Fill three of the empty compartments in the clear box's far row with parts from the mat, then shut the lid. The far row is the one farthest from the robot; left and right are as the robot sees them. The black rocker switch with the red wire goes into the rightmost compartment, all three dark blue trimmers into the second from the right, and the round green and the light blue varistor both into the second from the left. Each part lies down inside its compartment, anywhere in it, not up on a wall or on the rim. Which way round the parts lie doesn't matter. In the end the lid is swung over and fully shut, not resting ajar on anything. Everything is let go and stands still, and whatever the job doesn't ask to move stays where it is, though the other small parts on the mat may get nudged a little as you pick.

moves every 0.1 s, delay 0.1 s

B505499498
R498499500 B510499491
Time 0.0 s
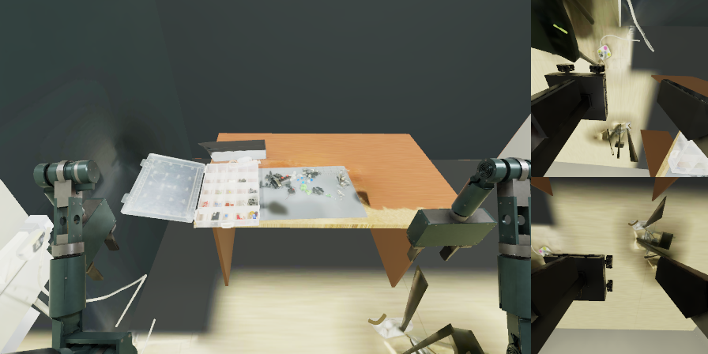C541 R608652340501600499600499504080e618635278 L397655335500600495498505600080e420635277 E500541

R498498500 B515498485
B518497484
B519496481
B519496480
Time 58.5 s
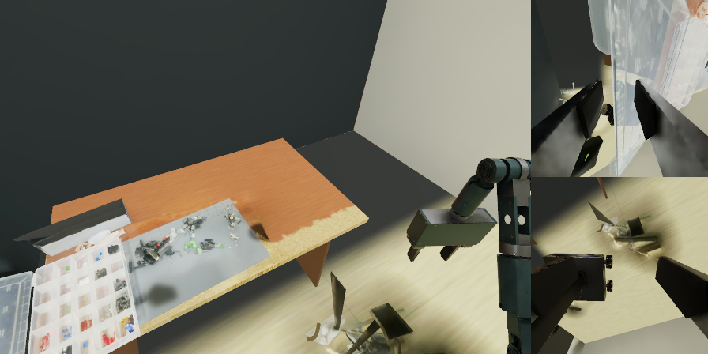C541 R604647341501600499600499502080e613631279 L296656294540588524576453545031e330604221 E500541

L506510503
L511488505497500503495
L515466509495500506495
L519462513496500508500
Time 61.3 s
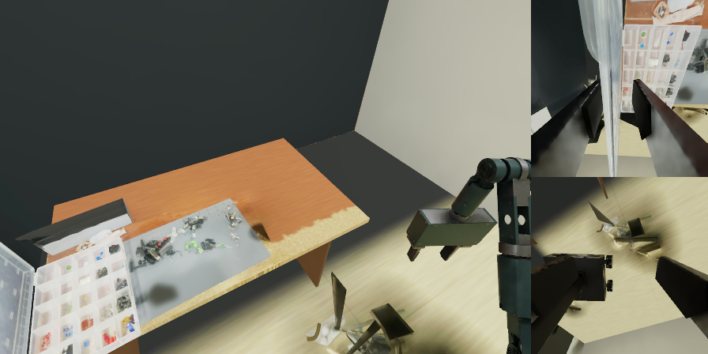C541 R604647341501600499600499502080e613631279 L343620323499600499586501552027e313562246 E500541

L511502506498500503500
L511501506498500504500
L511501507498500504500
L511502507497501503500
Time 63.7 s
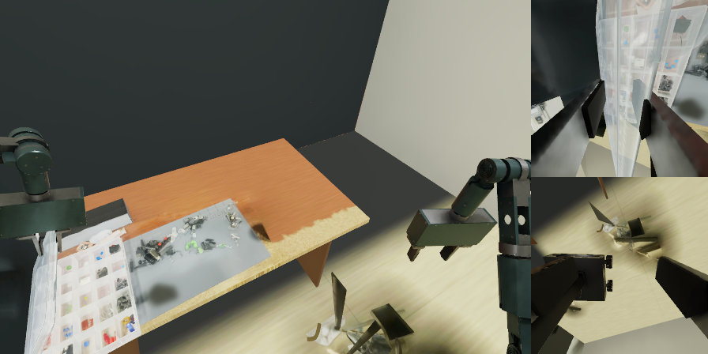C541 R605647341501600499600499502080e613631279 L370631338472595483581532548027e339526293 E500541

L507508505498500503500
L508509505498501503500e513506516
L509510505499500503500e512508515
L509510504498500503500
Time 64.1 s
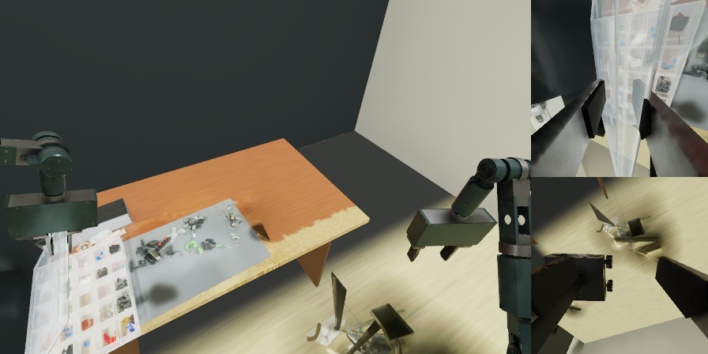C541 R604647341501600499600499502080e613631279 L373634340469593481580536548027e344527298 E500541

L509509505498500503500
L509510505498500502500
L508510505498500503500
L506507503
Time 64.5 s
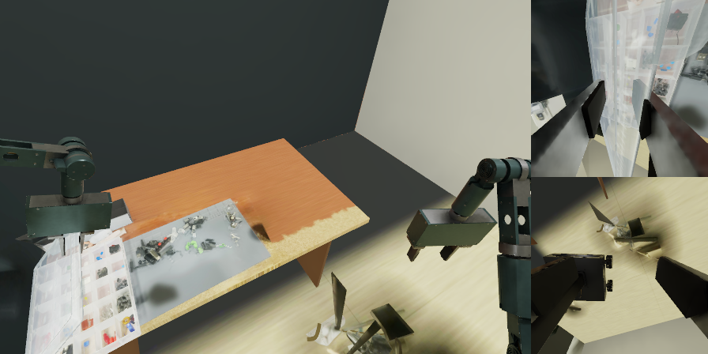C541 R604647341501600499600499502080e613631279 L376638342465591479578541547027e351529305 E500541

L506508503499501502500
L506510504498500502500
L507511504498500503500
L507511504498500503500
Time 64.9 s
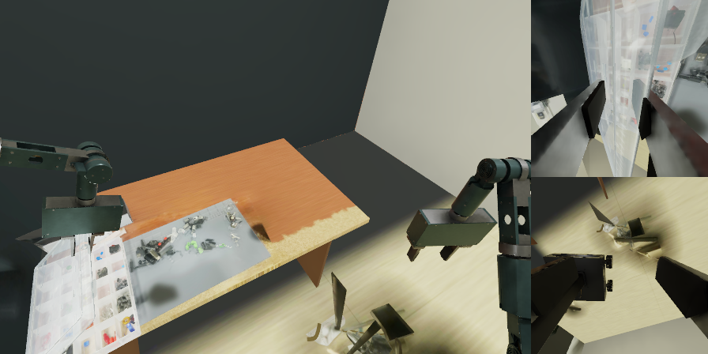C541 R604647341501600499600499502080e613631279 L379642344462590477577544546027e357531309 E500541

L507512503498500503500
L506512503499500503500
L507511503498500503500
L507511504498500503500
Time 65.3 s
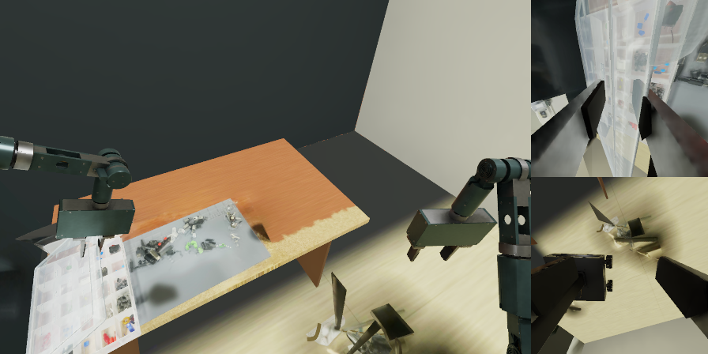C541 R604647341501600499600499502080e613631279 L382647346458587475575549544027e364534314 E500541

L505508503
L504509501499500502500
L504512502498500503500
L505513503498500503500
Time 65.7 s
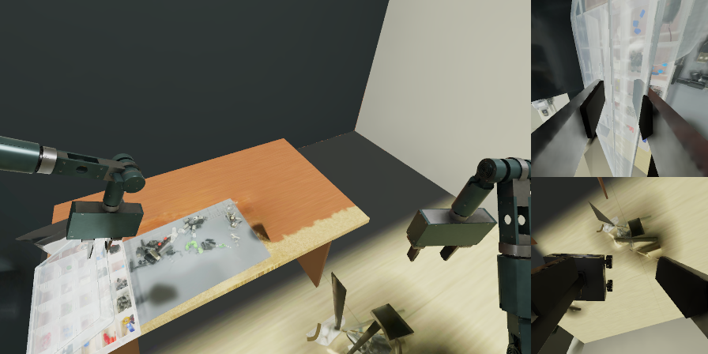C541 R604647341501600499600499502080e613631279 L384651347454585473573553543028e370538317 E500541

L505513502498500503500
L505513502498500503500
L505513503498500503507
L505513502498500503500
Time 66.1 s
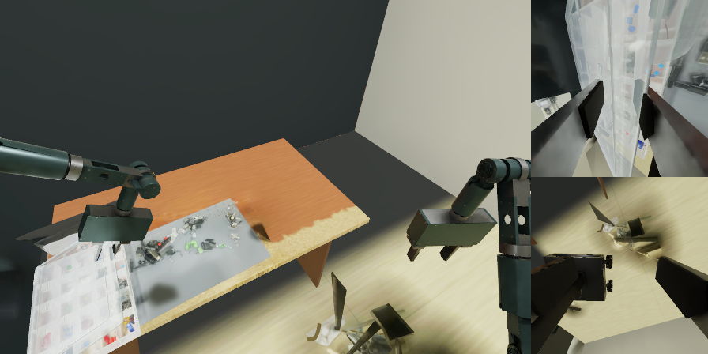C541 R604647341501600499600499502080e613631279 L386656348450581470570558541030e378543321 E500541

L505514502498500503500
L503508501
L504508502498500504500
L506510504496500507500
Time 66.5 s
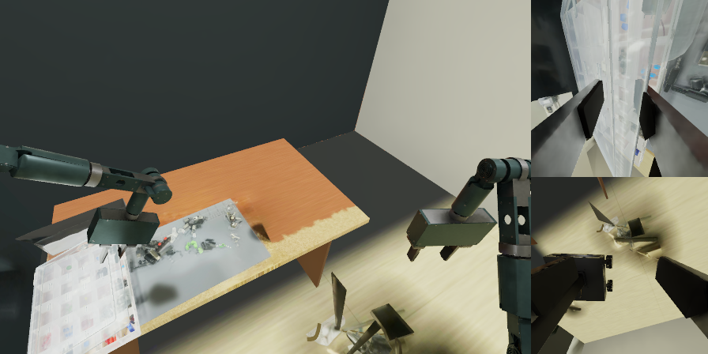C541 R604647341501600499600499502080e613631279 L387660349446578468567562540030e384549323 E500541

L507512503495500508500
L505508502497500505500
L506506502498500505500
L505507503496500507500
